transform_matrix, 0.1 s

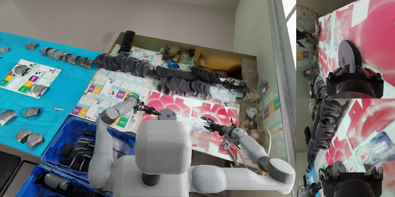R 468 -398 109, 62 54 -57, -43 -37 -82, 89. L 573 -67 34, -10 -82 -57, 7 56 -82, 18. Camera -125 -8 1347, 55 2 -84, 1 -100 -2
right matrix: 0.653 -0.434 0.621 0.468 -0.757 -0.372 0.537 -0.398 -0.002 -0.821 -0.571 0.109; gripper: 0.089
left matrix: -0.993 0.070 -0.095 0.573 0.118 0.565 -0.817 -0.067 -0.004 -0.822 -0.569 0.034; gripper: 0.018

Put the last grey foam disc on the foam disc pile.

right matrix: 0.653 -0.433 0.621 0.468 -0.757 -0.371 0.538 -0.398 -0.003 -0.821 -0.571 0.109
left matrix: -0.993 0.068 -0.095 0.573 0.117 0.567 -0.815 -0.057 -0.002 -0.821 -0.571 0.033
